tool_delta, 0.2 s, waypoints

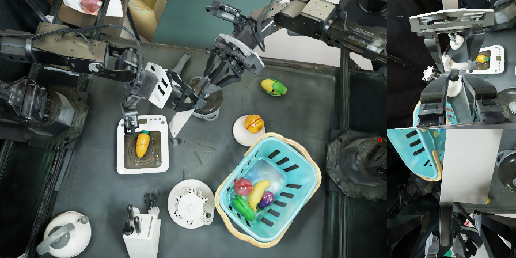R 0 532 204, 76 64 -11, -40 60 70, 50. L 22 515 221, -74 27 -62, -36 62 70, 15. Camera 787, -1 97 24, 100 1 0

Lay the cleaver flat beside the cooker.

R496489499503498501499 L500500500500500500485
